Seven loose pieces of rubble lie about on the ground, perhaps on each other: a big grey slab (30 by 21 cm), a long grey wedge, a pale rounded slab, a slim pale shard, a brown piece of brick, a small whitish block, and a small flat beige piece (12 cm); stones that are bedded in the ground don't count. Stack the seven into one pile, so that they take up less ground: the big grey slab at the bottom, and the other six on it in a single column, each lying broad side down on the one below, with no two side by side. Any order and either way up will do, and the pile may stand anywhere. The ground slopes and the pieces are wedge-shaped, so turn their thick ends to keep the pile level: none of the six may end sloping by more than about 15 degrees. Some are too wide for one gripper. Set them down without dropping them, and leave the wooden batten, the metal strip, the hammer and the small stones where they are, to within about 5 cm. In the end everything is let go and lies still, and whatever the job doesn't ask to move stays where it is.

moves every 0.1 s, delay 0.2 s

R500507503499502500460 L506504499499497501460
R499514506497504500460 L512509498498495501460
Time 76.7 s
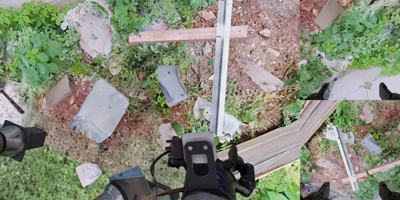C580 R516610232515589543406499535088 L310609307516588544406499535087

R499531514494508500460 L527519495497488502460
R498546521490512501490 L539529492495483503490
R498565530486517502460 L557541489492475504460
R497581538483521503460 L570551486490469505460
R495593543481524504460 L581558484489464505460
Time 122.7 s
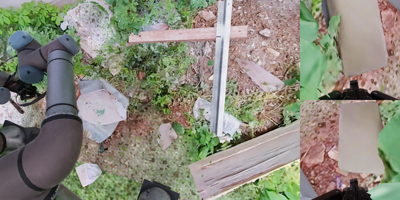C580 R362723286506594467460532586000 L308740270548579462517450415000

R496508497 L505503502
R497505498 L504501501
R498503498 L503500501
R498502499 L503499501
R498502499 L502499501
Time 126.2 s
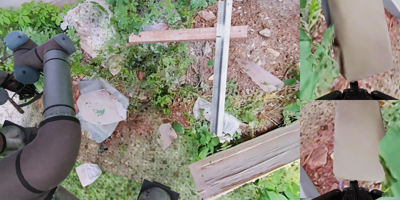C580 R361718285507594467461533586000 L310733270548579462517449416000

R494498498 L502497502
R494498498 L502497502
R495498498 L502498502
R495498498 L502498502
R495498498 L502498502
R495498498 L502498502
R495498498 L502498502
R495498498 L502498502
R495492498 L503491503
R496485497 L503485503
R499471494500503502500 L505469505501503500500
R502459492500506503500 L507456507501506501500
R512444485501512505500 L513438511501512502500
R520433479501517506500 L519424514502517503500
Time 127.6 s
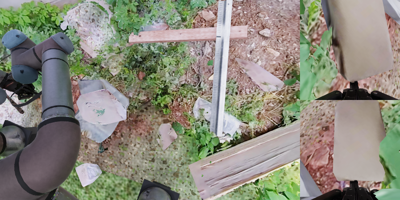C580 R362714285506594467461533586000 L311729270547579461517449415000

R531427471501522507500 L530415515502523505500
R540425465502526508500 L539410516503526506500
R550430458503529509500 L552412515503530507500
R557436454503532510500 L562416515504532507500
R564446450504533510500 L573425513505533507500
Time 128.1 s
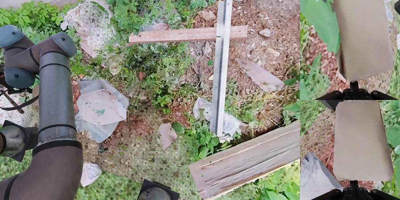C580 R371694278494595468478530593000 L318706274534582454501451413000

R568454448505534510500 L581433511505534507500
R571466447506533509500 L589445508506533507500
R573475446506533509500 L595454505506533507500
R575488447506531508500 L600468502506531506500
R575497448507529508500 L603479498506530505500
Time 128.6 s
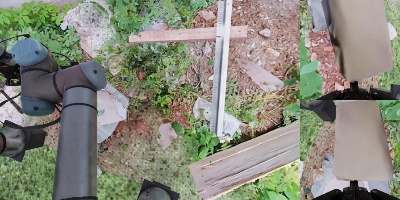C580 R392679263476595478509525596000 L340687278510586450475454415000

R574512452506526506500 L602496495506527504500
R572524455506524506500 L600510492505524504500
R561536465505518504500 L584526490504517503500
R550544473504512503500 L568538489503512502500
R534542483503507502500 L548539491502507500500
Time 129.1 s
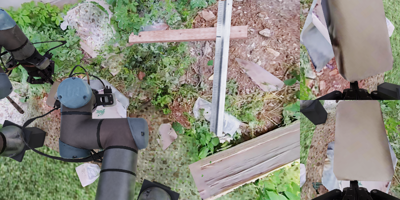C580 R416682248466594492534521592000 L370684278491589455454457422000

R522538490502504501500 L532536493501504500500
R511526495 L519525495
R505516499 L512515497
R501508500 L507508497
R499503502 L505503498
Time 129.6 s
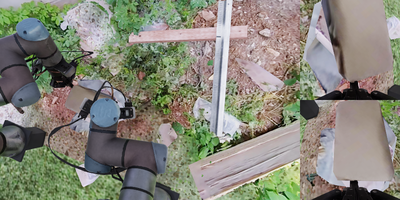C580 R424693243465593495540519590000 L381695276487590458450457424000

R499501502 L504501498
R498499502 L503499498
R498499502 L503499498
R498499502 L503499498
R498499503 L503499498
R498498503 L503498498
R498498503 L503498498
R498498503 L503498498
R498498503 L503498498
R498498503 L503498498
R499502502501499502500 L502501497500499499500
R500505502501498503500 L502503496500498500500
R500507502501498503500 L501505497
R500508501501498502500 L501506497
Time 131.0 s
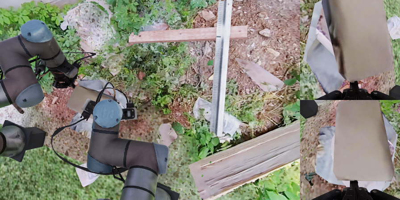C580 R425694243465593496540519590000 L381696276487590458451457424000

R500506501 L500505498
R501504500 L499503499
R502502499 L498502501
R504501498 L496501503
R505498496 L495498504
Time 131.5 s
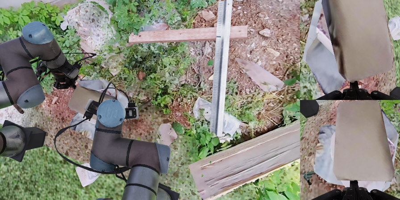C580 R425696243463593496538519590000 L381698275487590458452457424000

R506495495 L493495505
R506485495 L492485505
R506477495 L493475505
R505465496 L494463505
R505455497 L495453505
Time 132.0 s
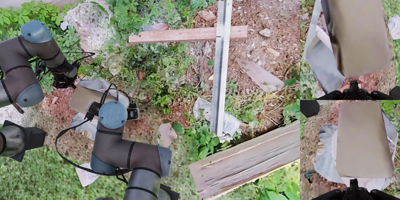C580 R427695242463593496538519591000 L380697276487590457452457424000

R504454497 L496452504
R503455498 L497454503
R502467498 L497465502
R501478499 L498476502
R500487499 L498486502
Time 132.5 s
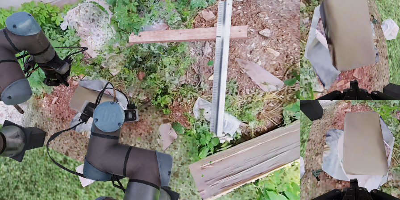C580 R428682241463593496538519591000 L379684277487590457452457424000

R500493500 L499492501
R500496500 L499495501
L499497501
L499497501
L499498501
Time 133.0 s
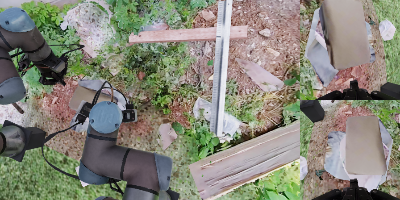C580 R428679241463593496538519591000 L378681277487590457452457424000

L499498501
L499498501
L499498501
L500498501
L500498501
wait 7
R504503499501496500540 L500496494501504500540
R508506499501491499540 L500491488502508501540
R519513497502480498540 L502487471504518502540
R528520494503470497540 L504485455506527503540
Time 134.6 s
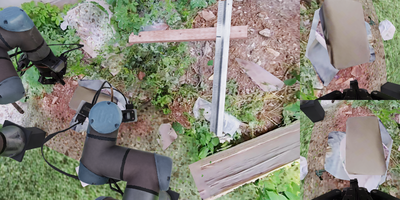C580 R429679241463593496536519591000 L378680277487590458451458424000

R540528493505457496540 L506486433508539503540
R549534491507446495540 L507488415511548503540
R556539490509438496540 L509493402513555502540
R561542489510433496540 L509497394514559501540
R563544489511431498540 L510503391515561499540
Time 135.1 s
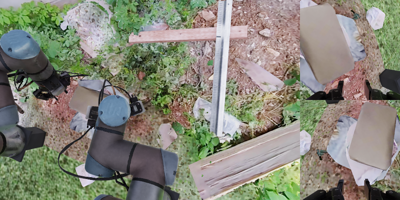C580 R439686239471595487498513599044 L380676259472592473428461443043

R565544489511429499530 L510507389515563498532
R565545489511429501515 L511513388514563495518
R565545488511428503508 L512517388514564494508
R564545488510429505505 L512524388513564492505
R564544488509429506500 L512529389512564490500
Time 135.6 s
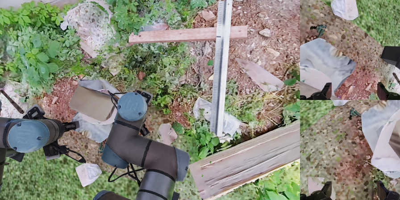C580 R458699236484597483432502574085 L384677226468594508405468493085

R559541489508434507500 L512538391510564488500
R554537490506440507500 L512545393509563487500
R543530491505452506500 L512557401507563486500
R533524493503463505500 L511567407505563486500
R521516495502476503500 L508571426503558487500
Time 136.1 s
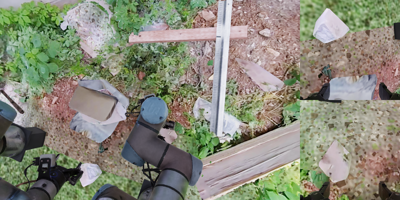C580 R476711233490598482401492514087 L388687193494594533418477552087

R513510496501485502500 L506573442502553488500
R506506498500492501500 L503563461501542490500
R503503498500496501500 L501552476501532492500
R501502499 L500535487501521495500
L499522494500513497500
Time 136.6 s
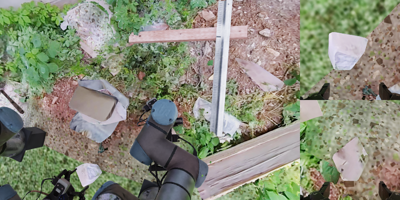C580 R481715232491598482401490493087 L391708174524592530454484587087

L499513498500507499500
L499507500500503500500
L499504500
L499503501
L499502501
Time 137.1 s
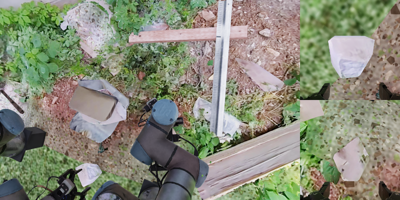C580 R482715232491598482401489493087 L391713172530592527463485592087

L499502501
L499502501
L499502501
L499502501
hold
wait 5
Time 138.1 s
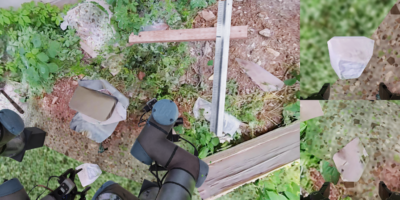C580 R481715232491598482401489493087 L391714173529592527464484592087

R500508500 L499507498
R500516500 L498516497
R499536498 L501535499
R499552496 L504551501
R498557494 L507555505
R497556493 L510554509
R497545493 L510543509
R497534494 L509533509
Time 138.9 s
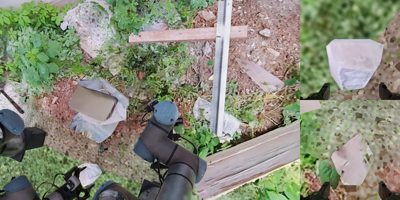C580 R481728231491598482401489493087 L392726173529592527464484592087

R498522496 L506521506
R498513497 L504512504
R499507498 L502506501
R499503499 L502503500
hold
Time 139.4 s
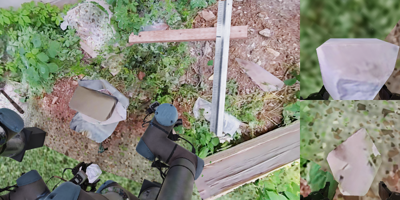C580 R480736230491598482401489493087 L393734175529592527464484592087

hold
hold
R500501500499500500460 L501500499500500500460
R500501500499500500460 L501499499500500500460
R500501500500500500460 L500499500500500500460
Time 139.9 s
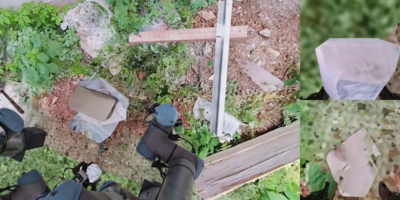C580 R480736230491598482401489493087 L394734175529592527464484592087

L500500500
R500500500500500500460 L499500501501500500460
R500498500500500500460 L499500501501500500460
R500497500500500500460 L499500501501500500460
R500498499500500500460 L499500501501500500460
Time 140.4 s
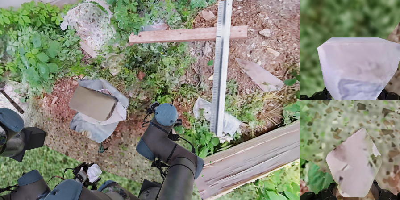C580 R480736230491598482401489493065 L394734175529592527463484592078

R500498500
hold
hold
hold
hold
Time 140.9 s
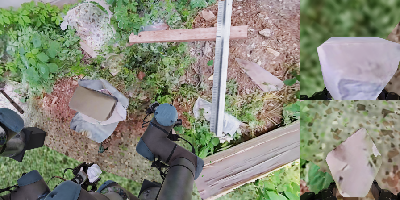C580 R480736229491598482401489493065 L394734175530591528463484592078

hold
R500497500 L499497500
R500494500 L499495500
R500486500 L499486500
R500479500 L500478499
R500473500 L500471499
R501468501 L500467499
R501472501 L501471499
R501477501 L501476498
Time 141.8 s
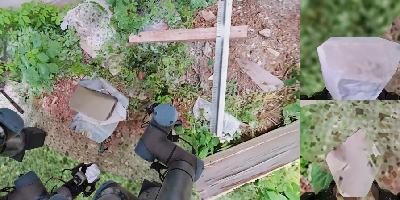C580 R480730229491598482401489493065 L394729175529591529464483592078

R501485500 L501484498
R500491500 L501490498
R500495500 L501494498
R501497501 L501496498
R501499501 L501497498
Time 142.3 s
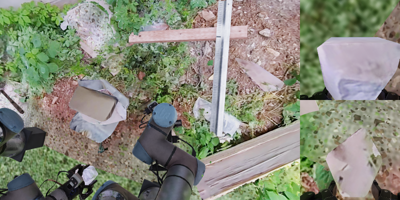C580 R480725229491598482401489493065 L394723175529591529464483592078

L501498499
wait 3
R500493501500501499490
R499486501500503499490
R496469502499507498490
R492453504498511497490
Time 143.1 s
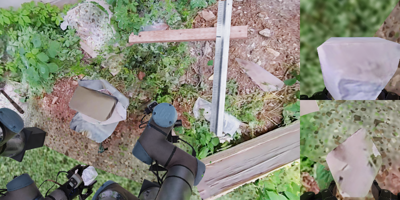C580 R480724229491598482401489493065 L394723175529591528464483592078

R482436508497519496490
R474422512496525495490
R460418518495532494490
R449417522493537493490
R436424527492541493490
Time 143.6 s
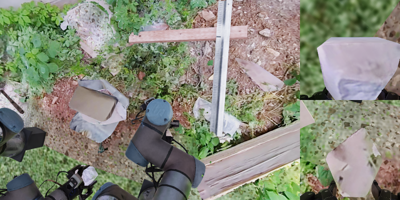C580 R476707232491598481401493511065 L394723175529591528463484592078

R427431531491543493490
R419443535490544494490
R413453538490543495490
R408467540490541496490
R404478542490539497490
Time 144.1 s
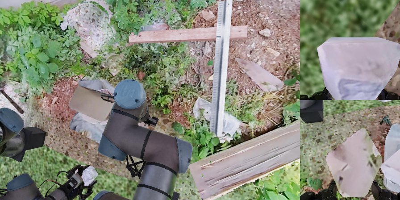C580 R456686242489597477415503552065 L394723175529591528463484592078

R403493543491533498490
R403505543492528499490
R414521538495520499490
R425532533497512500490
R445536523498507500490
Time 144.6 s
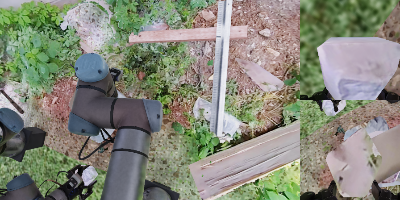C580 R428682255482595473438510578065 L394723175529591528463484592078

R462535516499503500490
R477526509
R487517505
R493510502
R497505501
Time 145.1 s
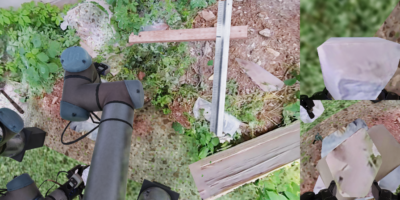C580 R415692261481594473443512581065 L394723175529591528463484592078

R498503500
hold
hold
hold
hold
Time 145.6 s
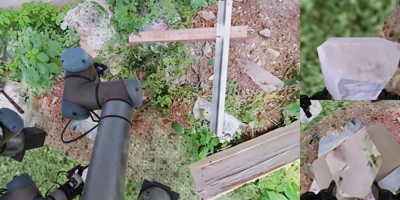C580 R414693261481594473443512581065 L394723175529591528463484592078

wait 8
R500502501
R500504502501500501490
R500506502
R500507502
R500506501
R500505500
R500504500
R500503500
R500502500
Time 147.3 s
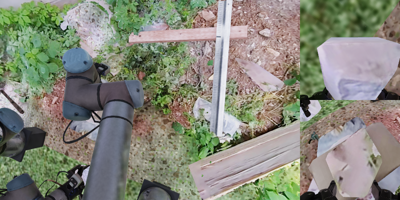C580 R414694261480594474443511581065 L394723175529591528463484592078

hold
hold
hold
R500500500500500500522
R500499500500500500522
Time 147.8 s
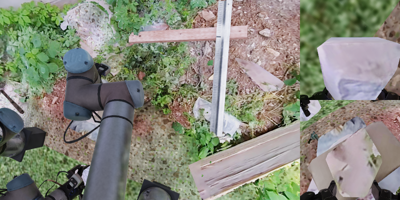C580 R414695261480594473443511581065 L394723175529591528463484592078

R500499500500500500522
R500499500500500500522
R500499500500500500522
R500499500500500500507
hold
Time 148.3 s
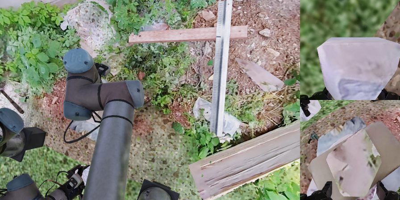C580 R414695261480594473443511581087 L394723175529591528463484592078

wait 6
R501495502
R503489503
R505475507
R508463509
R507452509
R506445507
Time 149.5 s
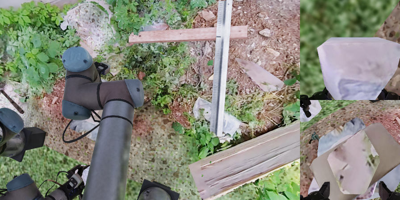C580 R415691262480594474443511581087 L394723175529591528463484592078

R504450504
R502457502
R501471501
R501482500
R501491500
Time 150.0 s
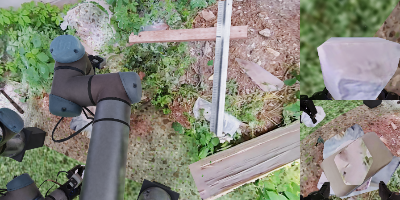C580 R416677264480594474443511581087 L394723175529591528463484592078

R501496500
hold
hold
hold
hold
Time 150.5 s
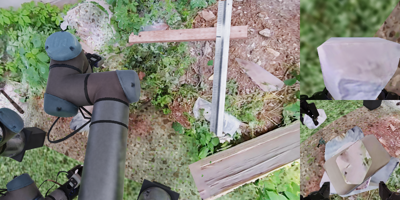C580 R416674264480594474443511581087 L394723175529591528464484592078

R507502500500502500500 L500492500499503500490
R514503501501504501500 L500485501499505500490
R532507501502508501500 L501466504498512500490
R547511502503511501500 L502450507498518500490
R567515503504515501500 L504430516497529500490
R583518504505518501500 L506416524496539500490
R594520504506521501500 L508410537495549501490
R600522504507523501500 L510409548495557501490
